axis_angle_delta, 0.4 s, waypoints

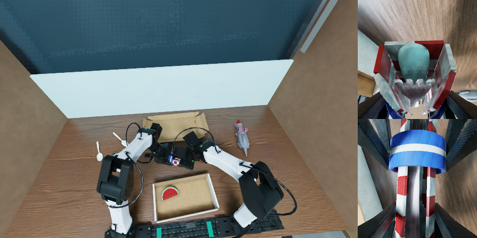R 295 -14 104, 15 49 -86, 95 -31 -1, 36. L 312 37 107, -19 -55 -82, 95 -31 -1, 52. Camera -45 9 872, 65 -4 -76, -8 -100 -2

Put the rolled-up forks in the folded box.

right position: -0.2 0.2 0.0; rotation: 0.65 0.58 0.49 0.2; gripper: 0.0
left position: -0.4 0.2 -0.4; rotation: 0.47 0.75 -0.46 0.6; gripper: 1.1
